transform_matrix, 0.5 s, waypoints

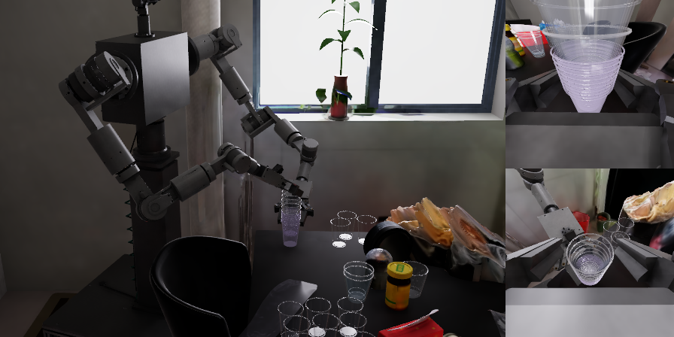R 445 69 208, 41 71 -58, 86 -50 0, 73. L 444 61 89, 8 -94 -34, -100 -8 -1, 67. Camera 926 -1682 949, -32 88 -34, 94 34 0
right matrix: 0.293 0.865 0.408 0.445 0.498 -0.502 0.708 0.069 0.817 -0.004 -0.577 0.208; gripper: 0.073
left matrix: 0.023 -0.997 0.079 0.444 -0.342 -0.082 -0.936 0.061 0.940 -0.005 -0.342 0.089; gripper: 0.067

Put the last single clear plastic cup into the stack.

right matrix: 0.295 0.866 0.405 0.413 0.497 -0.501 0.709 0.013 0.816 -0.008 -0.577 0.262; gripper: 0.074
left matrix: 0.024 -0.996 0.081 0.444 -0.340 -0.084 -0.937 0.079 0.940 -0.005 -0.341 0.095; gripper: 0.074
